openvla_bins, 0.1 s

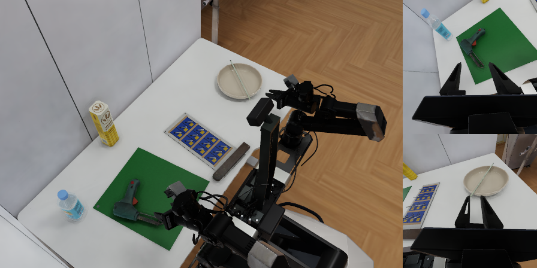R 285 -170 1469, -74 -35 58, 66 -50 55, 25. L -112 237 1110, -65 -3 76, 73 -31 61, 63. Camera 1237, 0 -56 -83

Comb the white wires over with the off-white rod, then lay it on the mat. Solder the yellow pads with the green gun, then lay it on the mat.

126 126 131 122 133 129 63 119 121 130 117 136 131 164
